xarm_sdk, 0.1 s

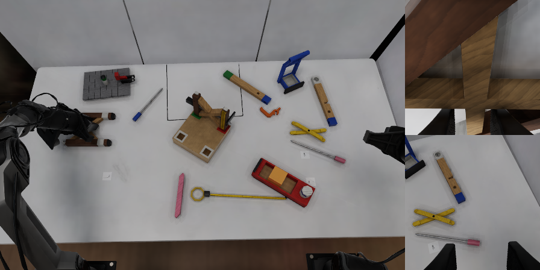R 242 -379 319, 65 -23 -72, -31 -95 2, 36. L 449 364 18, 33 -37 -87, 73 68 -1, 25. Camera 1 4 861, 43 1 -90, -3 -100 -2
right.set_servo_cartesian([241.6, -379.5, 318.6, 178.5, -43.6, -17.2])
right.set_gripper_position(307)
left.set_servo_cartesian([449.1, 363.5, 18.2, -179.5, 30.1, 133.0])
left.set_gripper_position(211)

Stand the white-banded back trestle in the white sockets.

right.set_servo_cartesian([241.7, -379.4, 318.6, 178.5, -43.6, -17.2])
right.set_gripper_position(312)
left.set_servo_cartesian([449.9, 363.6, 19.1, -180.1, 30.0, 132.6])
left.set_gripper_position(0)
